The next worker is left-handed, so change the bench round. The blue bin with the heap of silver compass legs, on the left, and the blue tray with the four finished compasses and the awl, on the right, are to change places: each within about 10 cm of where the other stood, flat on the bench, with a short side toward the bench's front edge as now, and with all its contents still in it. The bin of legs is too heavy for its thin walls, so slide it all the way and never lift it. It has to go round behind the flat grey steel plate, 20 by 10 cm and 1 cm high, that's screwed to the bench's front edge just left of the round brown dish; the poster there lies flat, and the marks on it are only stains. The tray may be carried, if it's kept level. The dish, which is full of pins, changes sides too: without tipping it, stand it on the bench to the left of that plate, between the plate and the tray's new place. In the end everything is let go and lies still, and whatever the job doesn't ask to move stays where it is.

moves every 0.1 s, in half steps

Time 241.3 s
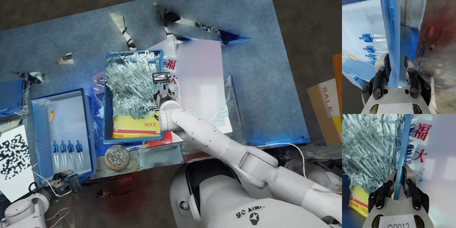C582 R470713304472572564596524515009e555670224 L365719207510592538519536409036e417612160

hold
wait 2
R504494509502502501492 L499490496
R507488519506504500492 L498482491
R513488520504504499492 L494460486
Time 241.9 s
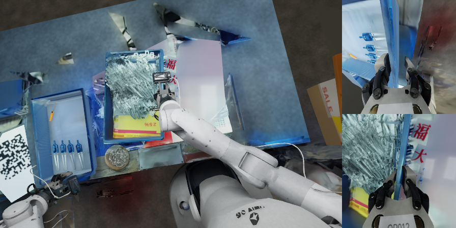C582 R470713305473572564596524514009e555670224 L364717205509592537518535408036e417610157

R518488518504504499493 L493442479
R522488517505504497493 L492424477
R523488515505502497494 L493414475
R524488517505504497494 L492418479
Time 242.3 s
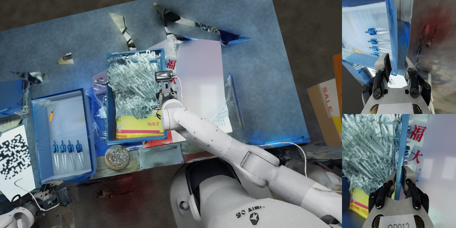C582 R473713306474572564596523513007e557671225 L363702198509593537518535408036e419603147

R526488518505504497494 L492426483e512458479
R526488518505504497494 L494448486e509466496
R526488520507504498495 L493466488
R526488520507504498495 L500486494
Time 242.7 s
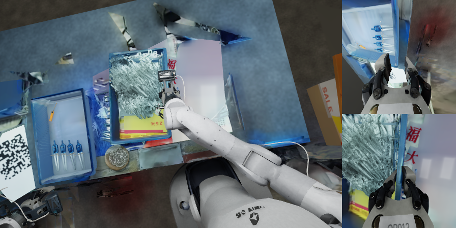C582 R476713306475572564597521513007e559673225 L362693196509592538519536409036e420598145

R528488518505506497495 L500494500
R528488518505506497495
R527488520505504497495
R527488520505504497495
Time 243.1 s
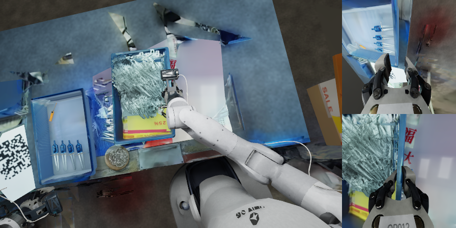C582 R480713307477573564597520512006e561674226 L362693195509592538519536409036e420597144

R529488521507506498495e507510496
R529488521507506498495e505510491
R528490518504506499496
R528490518502506499496
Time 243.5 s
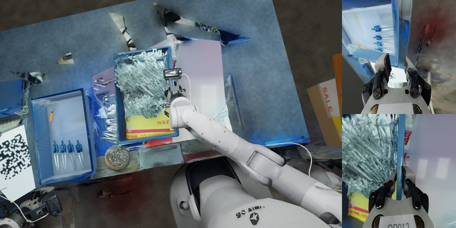C582 R483713308478573565598518512006e563676225 L362693195509592538519536409036e420597145

R529488521504506499496
R531488521505506497496
R531488521505506497496
R533488522505506497496e504508493
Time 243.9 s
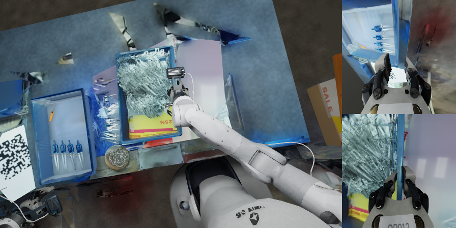C582 R486712309480573565598517511006e565677225 L362693196509592538519536409036e420597145

R533488522507506498496e501508488
R529490521504508499496
R528488518504508499496
R531488521504506499496
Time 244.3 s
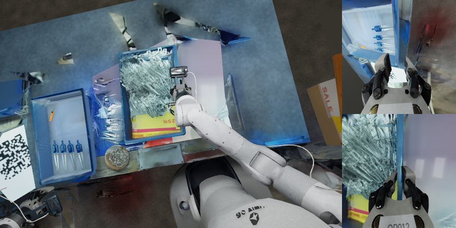C582 R490712309481573565598516510006e565679224 L362693196509592538519536409036e420597145

R533488522505506497496
R533488524505506497496
R533488522507508498496e502506492
R535488523507508498496e499506487
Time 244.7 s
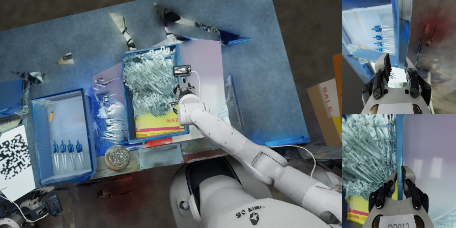C582 R493712310483573566599514509006e567680223 L362693196509592538519536409036e420597145

R531488521504506499496
R531488521502506499496
R533488522505506497496
R533488522505508497496
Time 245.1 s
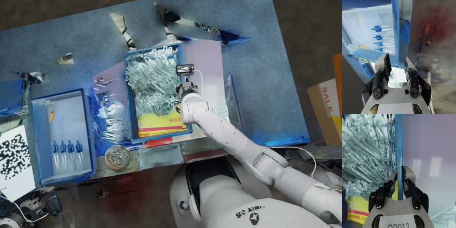C582 R497712311484574566599513509006e568681223 L362693196509592538519536409036e420597145

R535486523507508498496
R535486523507506498496e502506492
R535486525507506496496e500506492
R533488522504508499496
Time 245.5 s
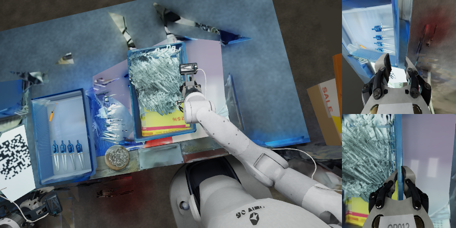C582 R500712312486574566599511508005e568682221 L362693196509592538519536409036e420597145

R531486521504508499496
R535486523504506499496
R537486523507506498496
R537486523507506498496
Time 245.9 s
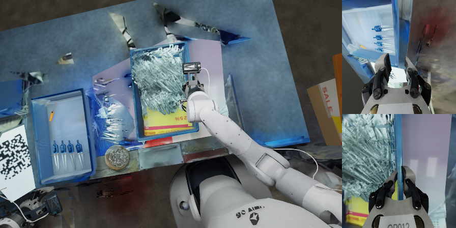C582 R504712313487574566599511507005e570683221 L362693196509592538519536409036e420597145

R535486523506506500496
R535486523506506500496e505508491
R535486523506506500496e503508490
R536486521506506502496
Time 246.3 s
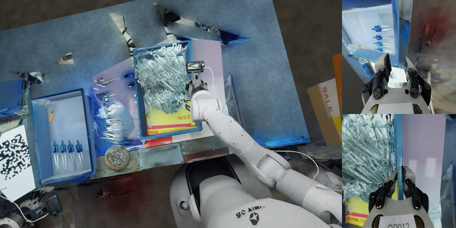C582 R507712314487573567599510507005e571684220 L362693196509592538519536409036e420597145

R536486521506506500496
R535486523506506500496
R535484523506506500496
R537484523506506500496
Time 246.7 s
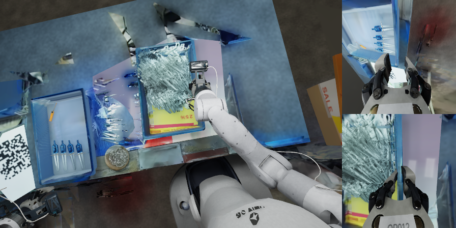C582 R510712314487573567599511507005e573686220 L362693196509592538519536409036e420597145

R537484523506506500496
R537484523506506500496
R538484521506506500496
R538484521506506500496e506506493
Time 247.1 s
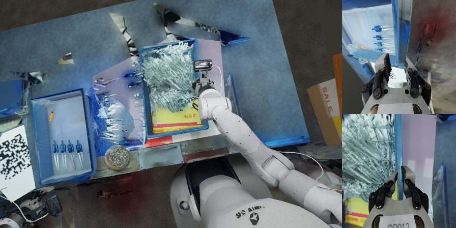C582 R514712315488573567599510507005e575687219 L362693196509592538519536409036e420597145

R535484523506506500496e504506493
R535484523506506500497
R536484521508506500497
R525488514506506502497
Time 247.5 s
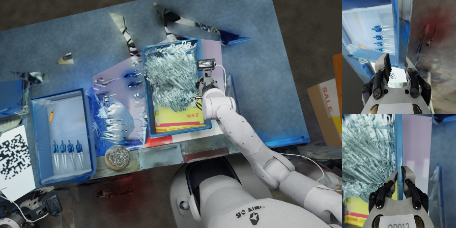C582 R517712316487573568599510507005e576688218 L362693196509592538519536409036e420597145

R512494508502504501497
R509492507
R508492509
R510492509
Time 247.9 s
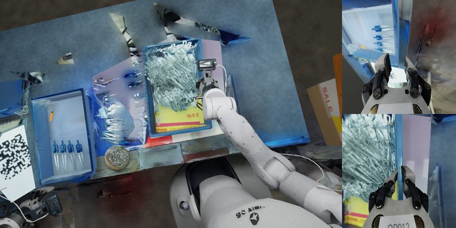C582 R518712316488573568599510507005e577688218 L362693196509592538519536409036e420597145

R508492509
R508492509
R508492509
R510492509
R508492509
R508492509
R508492509
R508492509
R508492509
R508492509
R511488513504504499497
R513484518506506500497
R520484518506506500497
R526484520506504500497
R532484520506504500497
R534484520506506500497
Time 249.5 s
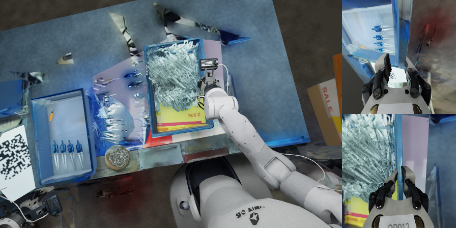C582 R520712316488573568599510507005e578689218 L362693196509592538519536409036e420597145

R534484520506506500497
R534484520506504500497
R534484520506504500497
R532484518506504500497
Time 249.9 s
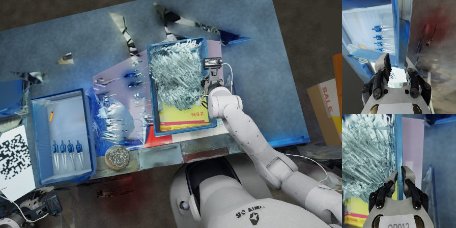C582 R523711317488572568599510507005e580689218 L362693196509592538519536409036e420597145

R532484518506504500497
R534484518506506500497
R534484518506506500497e506504493
R534484518506504500497e506504493
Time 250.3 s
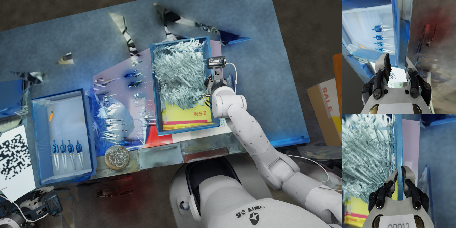C582 R527711318488572568599510507005e581690217 L362693196509592538519536409036e420597145

R534484518506504500497
R532484518506506500497
R534484518506506500497
R534484518506504500497
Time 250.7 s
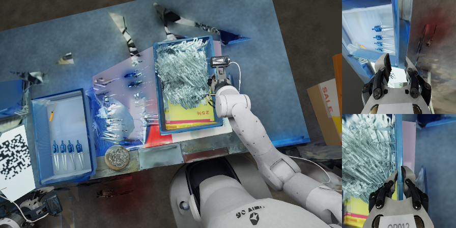C582 R530711319488572569599510506004e583691216 L362693196509592538519536409036e420597145

R536484519506504500497
R534484518506504500497
R534484518506506502497
R534484518506506502497
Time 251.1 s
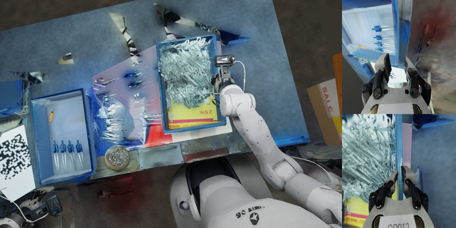C582 R534711319488571569599510506005e585692216 L362693196509592538519536409036e420597145

R537484517506504500497
R537482517506504500497
R534484518506504500497
R532484518506504500497
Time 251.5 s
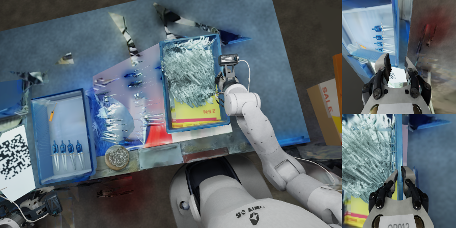C582 R537711320488571569599510507005e587692216 L362693196509592538519536409036e420597145

R534482518506506500497
R537482517506506500497
R537482517506504500497
R534482518506504500497
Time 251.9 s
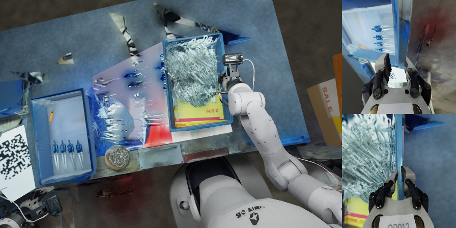C582 R541711321488571570599510506005e589693215 L362693196509592538519536409036e420597145

R535482516506504500497
R535482516506504500497
R534484512506506500497e504504493
R533484509506504500497e505504491
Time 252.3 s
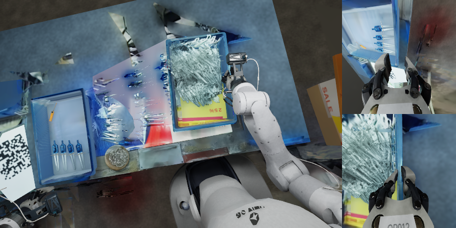C582 R545710321488570570599510506004e591694214 L362693196509592538519536409036e420597145

R531484507506504500497
R531486507504504499497
R531486507
R531486507
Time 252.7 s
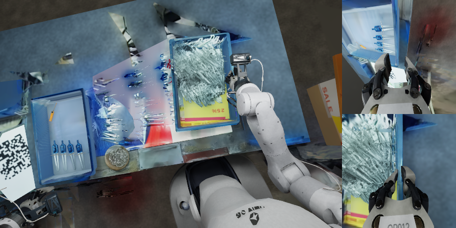C582 R548710320489570570599510506004e592694213 L362693196509592538519536409036e420597145

R532486505
R532486505
R532486505
R530486504
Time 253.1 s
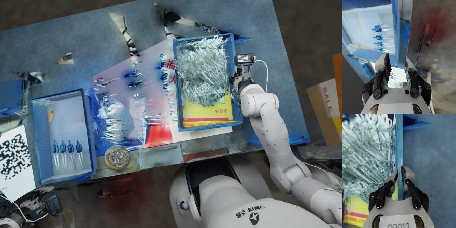C582 R552710320489570570599510506004e594695212 L362693196509592538519536409036e420597145

R530486504
R530486504
R532486505
R532486505
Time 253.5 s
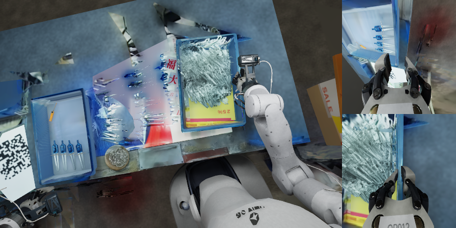C582 R555710319489570570599510506004e596696210 L362693196509592538519536409036e420597145

R532486505
R532486505
R532486505504500499498
R530486504
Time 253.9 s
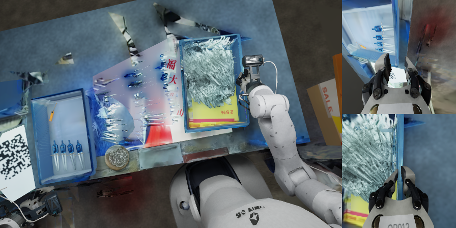C582 R559710318488570570599511507004e599696209 L362693196509592538519536409036e420597145

R532486505
R530486504
R530486503
R530486503
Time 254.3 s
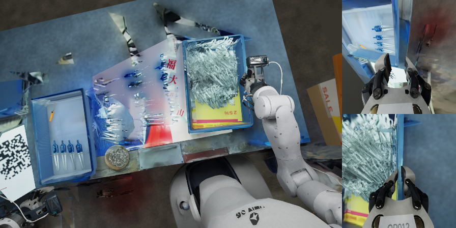C582 R563710317488570570599510507004e601696208 L362693196509592538519536409036e420597145

R530486504
R530486504
R530486504
R530486503
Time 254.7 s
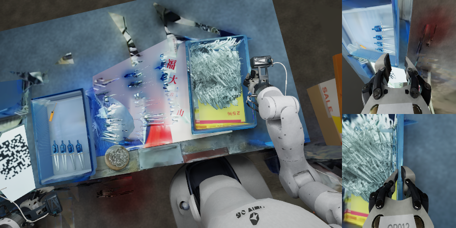C582 R566710316488570570599511507004e603697207 L362693196509592538519536409036e420597145

R516490503502500499498
R502496501
R498494501
R499494502
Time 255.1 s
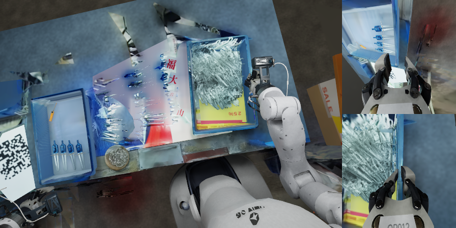C582 R567710316488570570599510507004e604697207 L362693196509592538519536409036e420597145

R499494502
R499494502
R499494502
R499494502
R499494502
R499494502
R499496502
R499496502
R499496502
R499496502
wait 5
R509492507502502499498
R518486511504506499498
R522486510504506499498
R525488507
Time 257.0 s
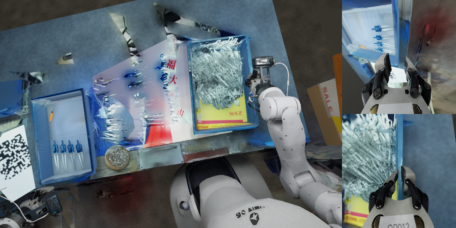C582 R568709317489570571599509506004e604697206 L362693196509592538519536409036e420597145

R530488504
R530490503
R530490503
R529490500
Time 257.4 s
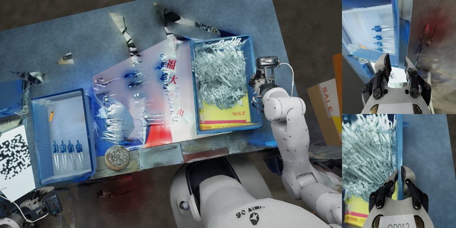C582 R572709316489569571599509505004e606697205 L362693196509592538519536409036e420597145

R529492500
R529494500
R529494500502500499497
R529492500e526498497
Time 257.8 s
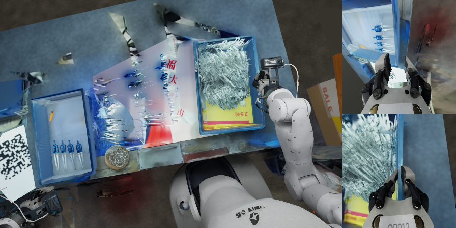C582 R575709315489569571599510506004e608697204 L362693196509592538519536409036e420597145

R531492501
R531494501
R530494498
R530494498
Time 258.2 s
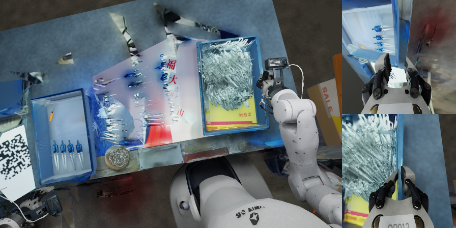C582 R579708315489569572599509506004e611697203 L362693196509592538519536409036e420597145

R530496498
R530496498
R530496498
R532496499e527496500
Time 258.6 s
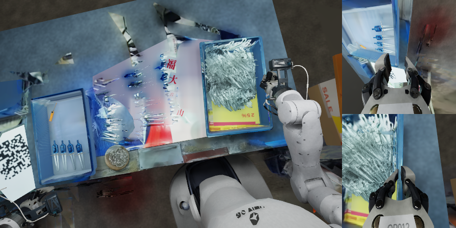C582 R582708314489569572599510506004e613697201 L362693196509592538519536409036e420597145

R530498498e531494501
R532498499501502498498
R530498498
R532498497
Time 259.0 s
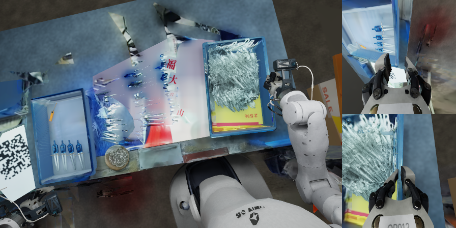C582 R586708313488568572599510507004e617696201 L362693196509592538519536409036e420597145

R532500497
R532500497
R532500497499500498498e528494498
R532500497e530492498
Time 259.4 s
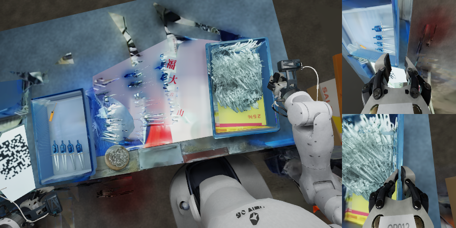C582 R589707312488569572599510508004e620696199 L362693196509592538519536409036e420597145

R534500497
R530502496
R530502496
R532502497
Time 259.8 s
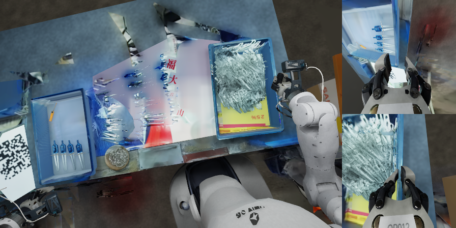C582 R592707312487569572599510508004e623695198 L362693196509592538519536409036e420597145

R533502495e529492494
R533502495e533490493
R535504495
R535504495
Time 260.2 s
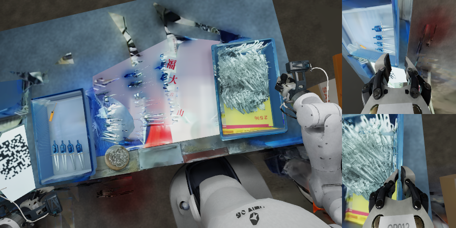C582 R596707311487568572599510508004e627694197 L362693196509592538519536409036e420597145

R535504495
R535504495
R535506495
R535506495499502498498e529488492
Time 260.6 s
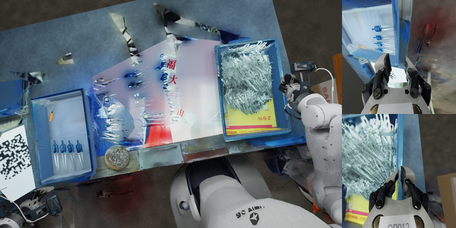C582 R599707310487568572599510509004e629693195 L362693196509592538519536409036e420597145

R535506495e533488493
R537506494
R535506493
R535508493
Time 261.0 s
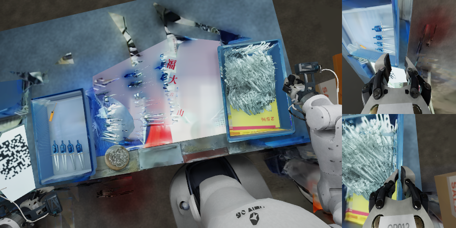C582 R603707309487568572599510509004e633692194 L362693196509592538519536409036e420597145

R535508493496502499498
R535508493
R537508494e525488493
R537508494e527486491
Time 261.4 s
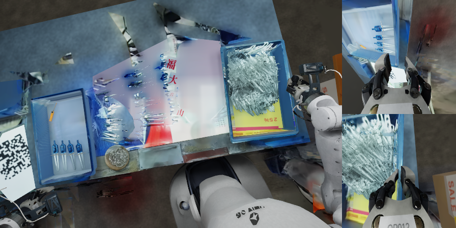C582 R606706308486568572599511510004e635691192 L362693196509592538519536409036e420597145

R537508494
R537508494
R537508494497502497498
R537510494
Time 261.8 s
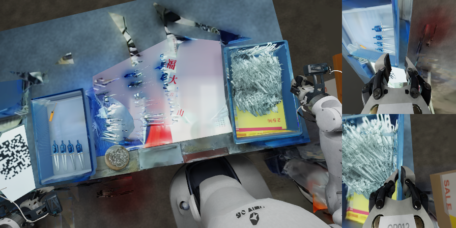C582 R609706308485568572599511510004e637690191 L362693196509592538519536409036e420597145

R537510494
R537510494
R535510493
R531510494e519490493
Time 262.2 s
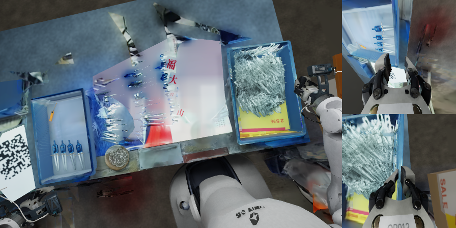C582 R613706307485568572599511510004e638689190 L362693196509592538519536409036e420597145

R516514494495500496498e518490497
R506518493494500498498
R506518493
R506518493
R506516493
R506516493
R506518493
R506518493
R506516493
R506514495
R504514495
R504514495
R504514495
R504514495
R504514495
R506514495
R506514495
R504514495
R504510495496500499514
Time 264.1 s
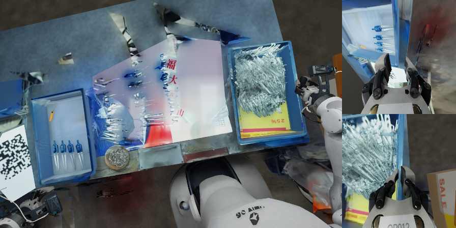C582 R613706307486568572599510510004e639688189 L362693196509592538519536409036e420597145

R504508495494500498505
R503500497496500501513
R498488499499500502508
R499472496499500502522
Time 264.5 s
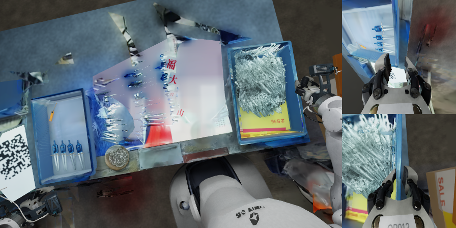C582 R614706306486570570599510509020e640688190 L362693196509592538519536409036e420597145

R496460491498498499516e526484512
R498444485500498500518e535478510
R501438475500498500510
R501438473500498500509
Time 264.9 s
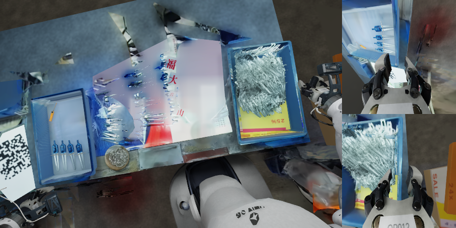C582 R614695303486570570599510509040e645685192 L362693196509592538519536409036e420597145

R501442475500498500505e537470500
R499458481e544466498
R502476486
R498492491
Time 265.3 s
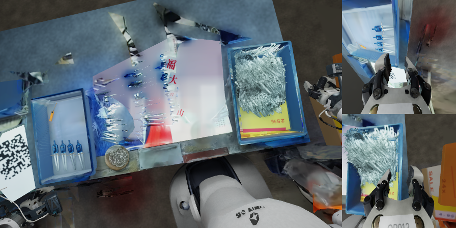C582 R615688300486570570599510510044e651680192 L362693196509592538519536409036e420597145

R497498495e511490497
R497500497e509490496
hold
R497502497
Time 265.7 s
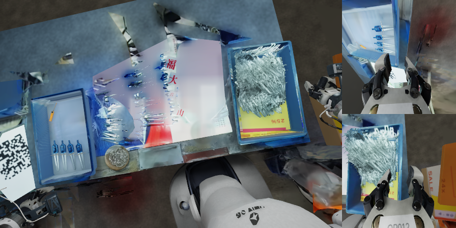C582 R615687299486570570599510510044e652679192 L362693196509592538519536409036e420597145

R497502497
R497502497
hold
hold
hold
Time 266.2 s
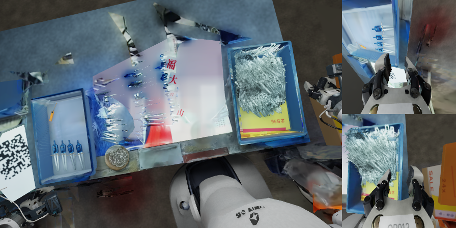C582 R615687299486570570599510510044e652679192 L362693196509592538519536409036e420597145

hold
hold
hold
hold
